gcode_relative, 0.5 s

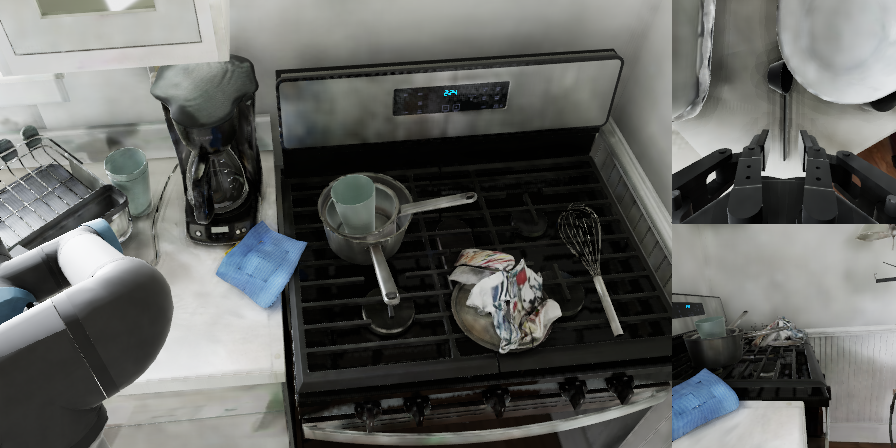R 325 568 58, 0 0 -100, -33 -94 0, 27. Camera -186 -107 1103, 64 13 -76, 20 -98 0

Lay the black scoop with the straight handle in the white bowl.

G91 G1 X0.4 Y-0.3 Z-24.5 A0.0 B0.0 C0.2 S27.2
